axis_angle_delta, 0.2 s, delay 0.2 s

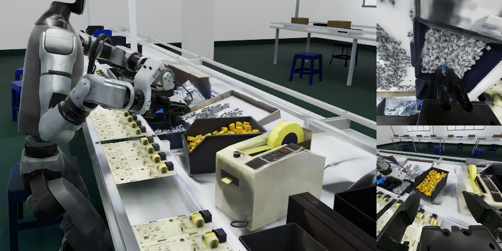R 238 -271 234, 87 40 -30, 41 -91 -4, 82. L 325 78 64, 14 4 -99, -96 -22 -15, 7. Camera 20 -1056 467, 29 90 -33, 95 -31 0

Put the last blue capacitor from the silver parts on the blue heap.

right position: 0.0 0.0 0.0; rotation: 0.11 -0.62 0.78 0.1
left position: -0.6 -0.2 2.2; rotation: 0.00 0.99 -0.12 0.6; gripper: 0.0
